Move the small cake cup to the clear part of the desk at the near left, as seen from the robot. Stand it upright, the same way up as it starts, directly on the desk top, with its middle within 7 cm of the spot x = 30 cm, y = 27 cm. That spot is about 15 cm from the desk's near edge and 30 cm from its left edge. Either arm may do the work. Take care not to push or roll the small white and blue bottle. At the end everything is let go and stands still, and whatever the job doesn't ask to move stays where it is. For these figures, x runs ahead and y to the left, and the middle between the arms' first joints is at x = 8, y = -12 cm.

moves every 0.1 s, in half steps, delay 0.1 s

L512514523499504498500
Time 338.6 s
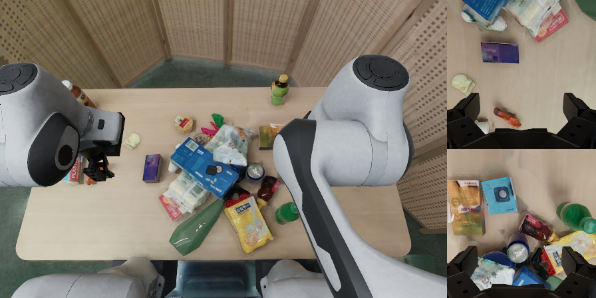C569 R552654303501600503499503400085e551572183 L426658300500600498503498400085e427572186

L525528548498510496500
L525528548498508496500
L523526547499508498500
L523522547503510497500
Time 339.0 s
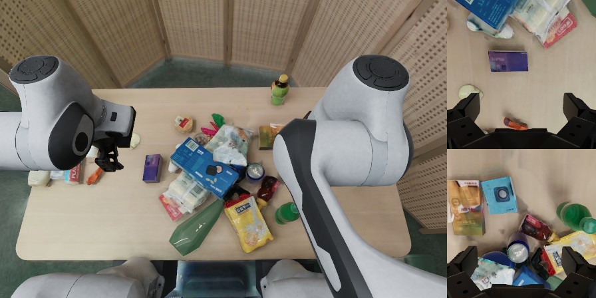C569 R552654303501600503499503400085e551572183 L430663309501600497497498400085e426568196

L532534558500512496500
L524530544498506496500
L520522541498506496500
L524522544500510496500
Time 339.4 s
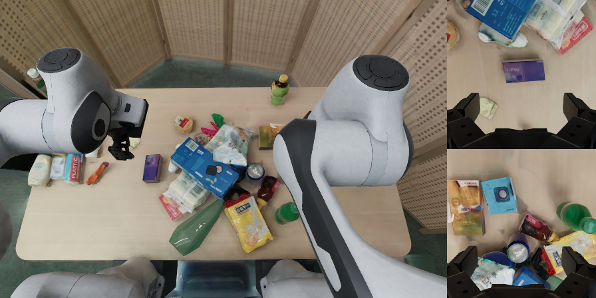C569 R552654303501600503499503400085e551572183 L435669318503600497490498401085e426565209

L532538558500512496500
L524532544498508496500
L520524541500508496500
L524524544500510496500
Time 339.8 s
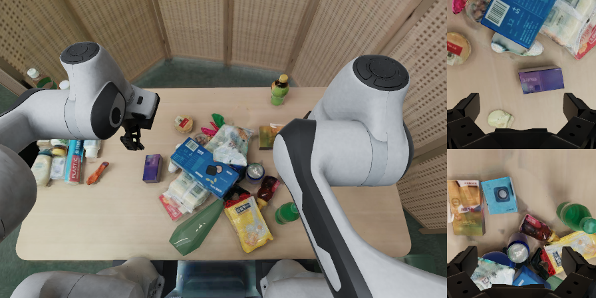C569 R552654303501600503499503400085e551572183 L440675327506600497483498402085e427564222

L530542559500510496500
L523536542498506496500
L519526540498508496500
L522526541500510496500
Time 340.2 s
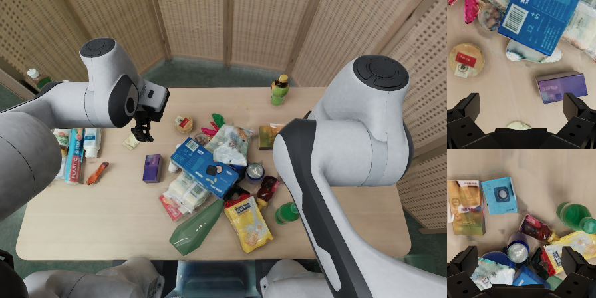C569 R552654303501600503499503400085e551572183 L444681336508600496476498403085e429566235

L530544554498512496500
L523538542499508498500
L519530538498506496500
L520530541500508496500
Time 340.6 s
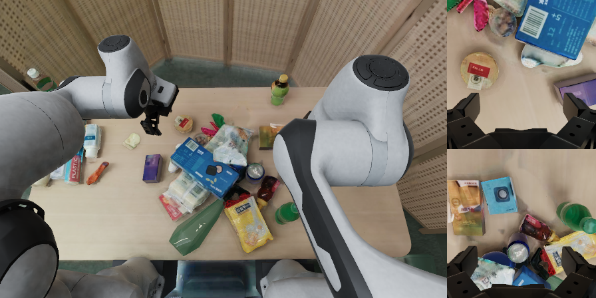C569 R552654303501600503499503400085e551572183 L449689345509599495470498405085e431569246

L527550552500512496500
L521542539501508497500
L518536531500508496500
L516538532500510496500
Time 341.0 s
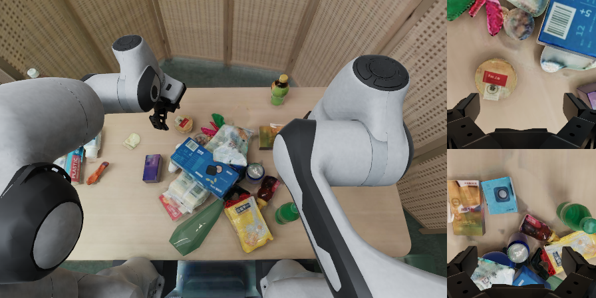C569 R552654303501600503499503400085e551572183 L453697352511599494463499407085e432574257

L521556543498510494500
L517548534498508496500
L510532522501506497500
L505524511501506497500
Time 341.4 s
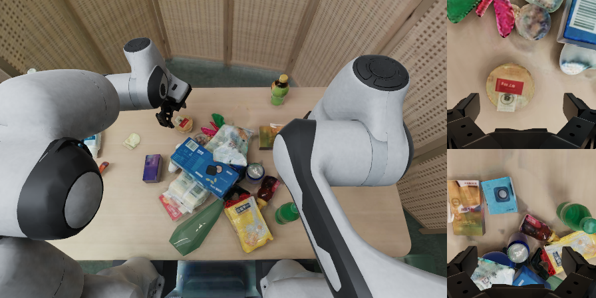C569 R552654303501600503499503400085e551572183 L456706359513599493457499410085e434579266

L506534508
L505534511499504498500
L505522511
L505514507499504498500
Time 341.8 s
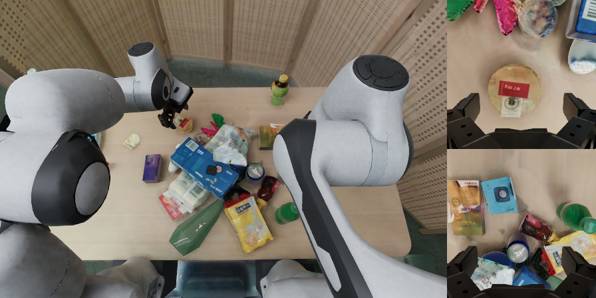C569 R552654303501600503499503400085e551572183 L457712360514599492455499411085e434581270

L503514507
L502516506
L503516507501502497500
L505516507
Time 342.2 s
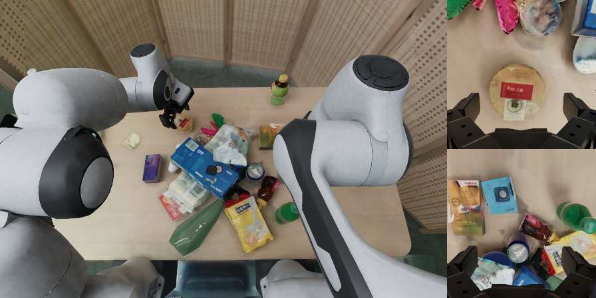C569 R552654303501600503499503400085e551572183 L457715361514599492453499412085e434583272

L502510506
L501504502
hold
hold
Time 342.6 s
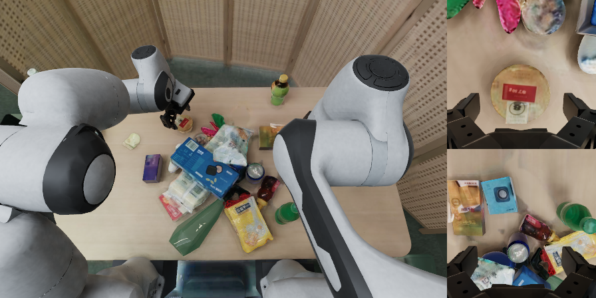C569 R552654303501600503499503400085e551572183 L458716361515599492453500412085e434584273

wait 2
L495514504
L492528508
L496540506
L503538503
L506526499
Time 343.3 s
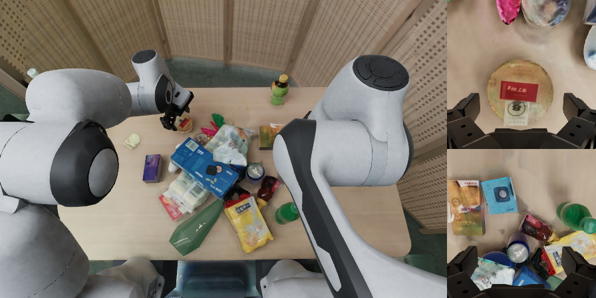C569 R552654303501600503499503400085e551572183 L457723362515599492453500412085e434587276

L504520500
L502518499
L503518501
L503516501
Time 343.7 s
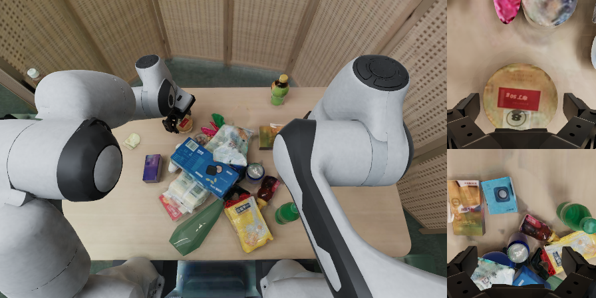C569 R552654303501600503499503400085e551572183 L457726361515599492453500412085e434589278

L504514500
L504512500
L503510501500500500460
L501506502500500500460
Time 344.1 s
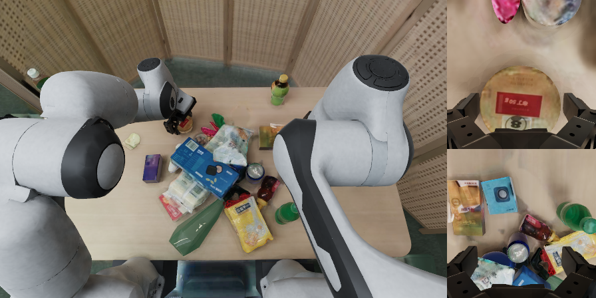C569 R552654303501600503499503400085e551572183 L458729361515599492453500412081e434590279

L501504502500500500460
L501502502500500500460
L500506500500500500460
L500506500500500500460
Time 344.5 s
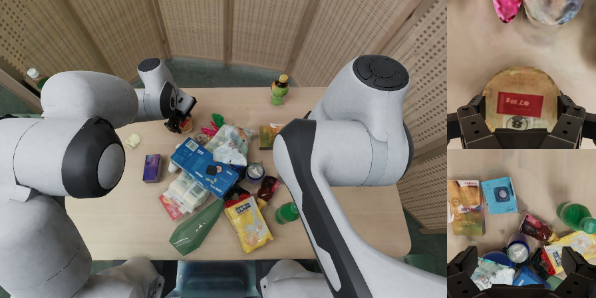C569 R552654303501600503499503400085e551572183 L458728361515599492453500412064e434590279

L500506500500502500460
L500506500
L500506500
L500506500
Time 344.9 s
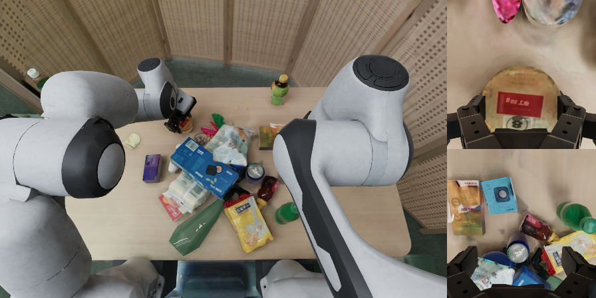C569 R552654303501600503499503400085e551572183 L458728361515599492452500412064e434589278

L494480496
L490454491
L470420467
L454406446
L448432435
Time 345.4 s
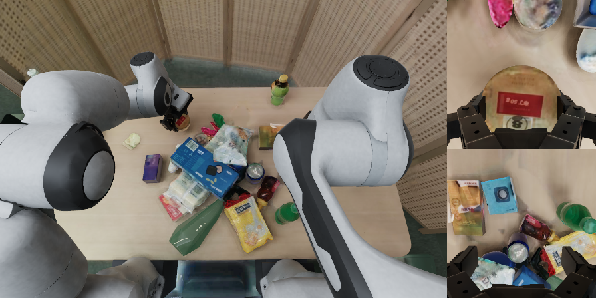C569 R552654303501600503499503400085e551572183 L453715356515599492452500412064e432582271

L454460444
L462478449
L474482465
L470480461
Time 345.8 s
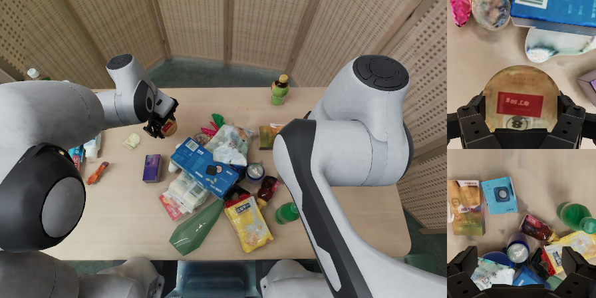C569 R552654303501600503499503400085e551572183 L444709346515599492452500412064e429574259

L465484454
L455484441
L467484460
L472488462
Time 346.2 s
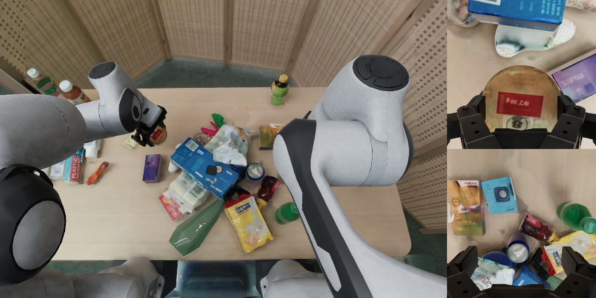C569 R552654303501600503499503400085e551572183 L437706336515599492452500412064e427570250

L467494453
L452492440
L464492457
L472496462
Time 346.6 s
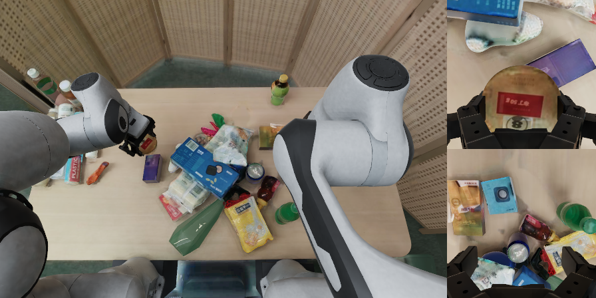C569 R552654303501600503499503400085e551572183 L429704327515599492452500412064e426567242

L469500454
L454500439
L466496456
L471500463
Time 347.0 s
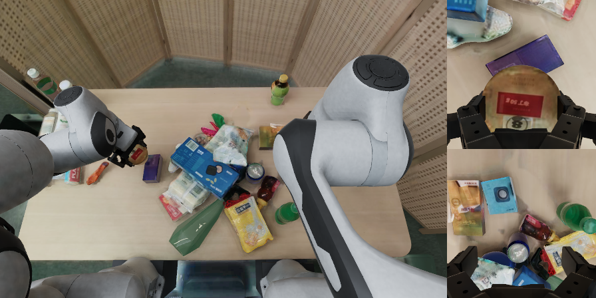C569 R552654303501600503499503400085e551572183 L422705317515598492452500412064e425566235

L466506456
L451508438
L463502455
L471502463
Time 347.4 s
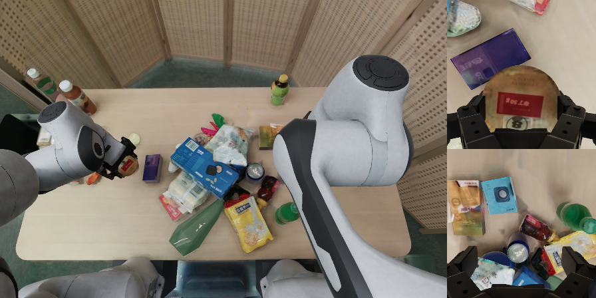C569 R552654303501600503499503400085e551572183 L414706307515598492452500412064e424565229

L466508458
L454514439
L466508456
L471510463
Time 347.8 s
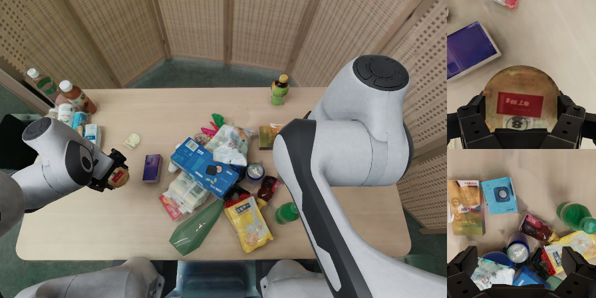C569 R552654303501600503499503400085e551572183 L407708298515598492452500412064e423564224

L467516460
L455522441
L469514459
L474516465
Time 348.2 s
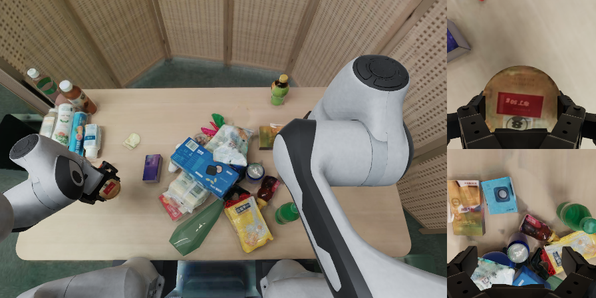C569 R552654303501600503499503400085e551572183 L400712289515598492452500412064e422564223

L468526462
L457536447
L468526462
L481524478
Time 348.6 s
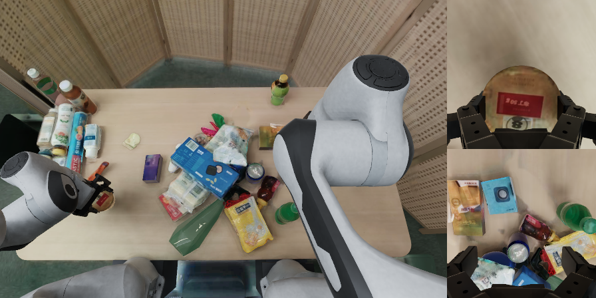C569 R552654303501600503499503400085e551572183 L394718280515598492452500412064e420565225

L487528484
L482532479
L487524484
L492516491
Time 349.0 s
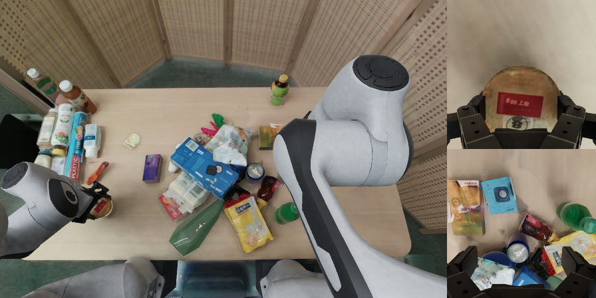C569 R552654303501600503499503400085e551572183 L391723277515599492452500412064e417565230

L496510495
L497512499
L498512501
L497516499
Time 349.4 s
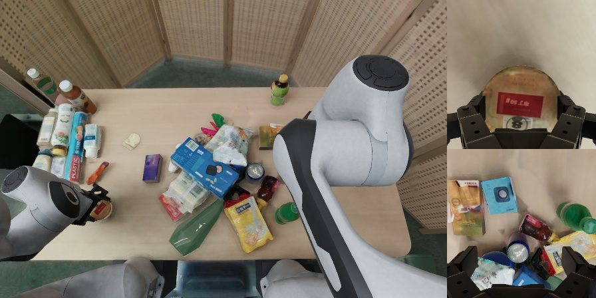C569 R552654303501600503499503400085e551572183 L390725276515599492452500412064e416566233

L497514499
L498514501
L498510501
L500506500
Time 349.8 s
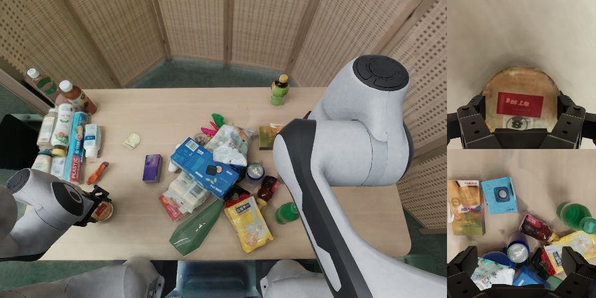C569 R552654303501600503499503400085e551572183 L390728275515599492452500412064e415567237

hold
hold
hold
L501500502500500500521
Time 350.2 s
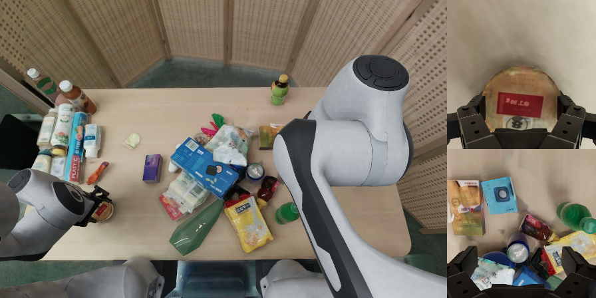C569 R552654303501600503499503400085e551572183 L390728275515599492452500412064e415567238

L501500502500500500521
L501498502500500500521
L501498502500498500514
L495464504500498500505
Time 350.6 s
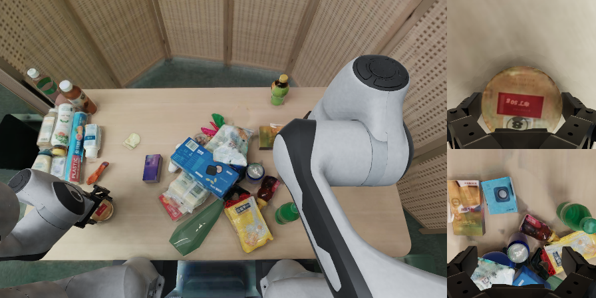C569 R552654303501600503499503400085e551572183 L390728275515599492452500412085e416566234

L489430509
L484394518
L485390520
L494436516
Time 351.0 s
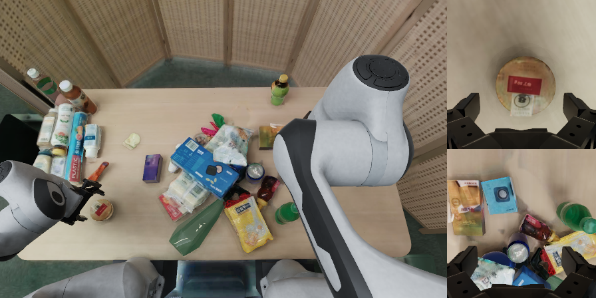C569 R552654303501600503499503400085e551572183 L387711279515599493453501412085e420565219

L500482504
L499512494
L497506499
L497496503
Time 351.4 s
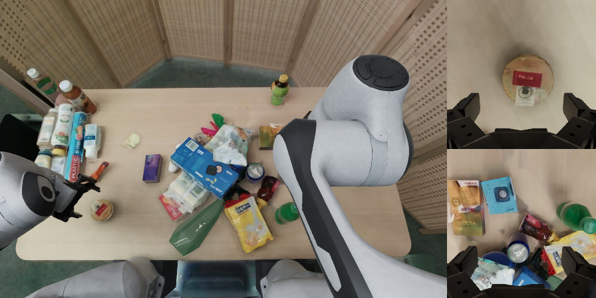C569 R552654303501600503499503400085e551572183 L387709280515599492453500412085e422565213

hold
hold
hold
hold
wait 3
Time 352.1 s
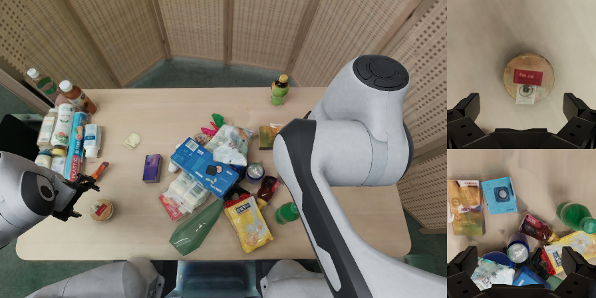C569 R552654303501600503499503400085e551572183 L387708280515599492453500412085e422565213

hold
hold
hold
hold
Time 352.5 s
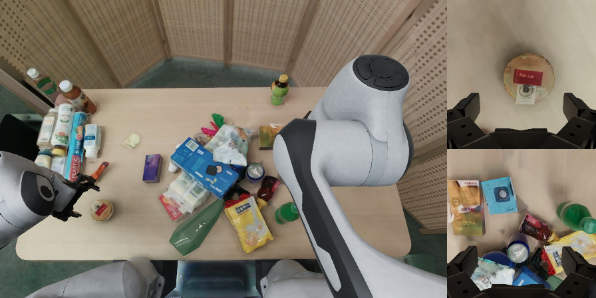C569 R552654303501600503499503400085e551572183 L387708280515599492453500412085e422565213

hold
hold
hold
hold
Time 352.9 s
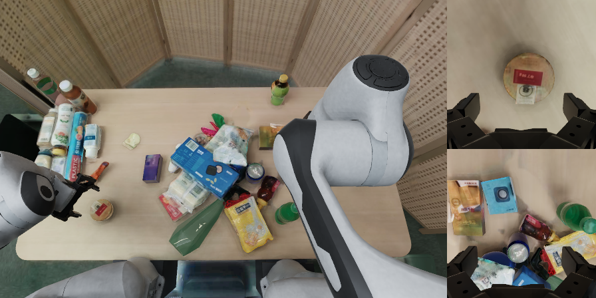C569 R552654303501600503499503400085e551572183 L387708280515599492453500412085e422565213

done
